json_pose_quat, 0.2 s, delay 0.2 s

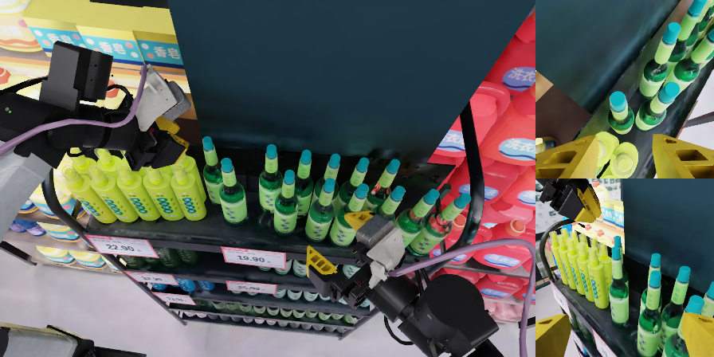R 213 -104 304, 66 74 -15, 75 -67 0, 72. L 352 161 297, 44 -56 -70, -78 -62 0, 35. Camera 5 -40 842, 47 7 -88, 14 -99 0
{"right": {"position": [0.213, -0.104, 0.304], "rotation": [0.267, -0.692, -0.309, -0.596], "gripper": 0.072}, "left": {"position": [0.352, 0.161, 0.297], "rotation": [0.170, 0.830, -0.401, 0.347], "gripper": 0.035}}

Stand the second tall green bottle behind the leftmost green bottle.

{"done": true}
